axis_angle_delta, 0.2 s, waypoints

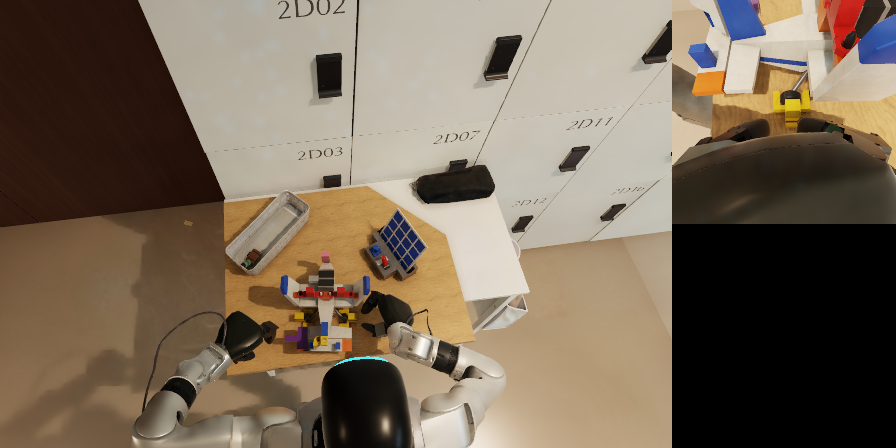R 262 -48 65, 7 75 -65, 100 -10 0, 22, tips -29 69 130, -28 97 125, -56 43 54. L 198 197 120, -1 -19 -98, 63 -76 14, 34, tips 7 63 131, 4 102 133, 43 42 58. Camera -32 39 1115, 47 -3 -88, -7 -100 0

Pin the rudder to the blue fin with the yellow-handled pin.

right position: 0.0 0.0 0.0; gripper: 2.8; thumb: 0.0 0.1 0.0; index: 0.0 0.0 0.0
left position: -0.6 1.5 -0.2; rotation: 0.35 -0.36 -0.87 11.0; gripper: 4.0; thumb: 0.0 0.1 0.0; index: 0.0 -0.1 0.0
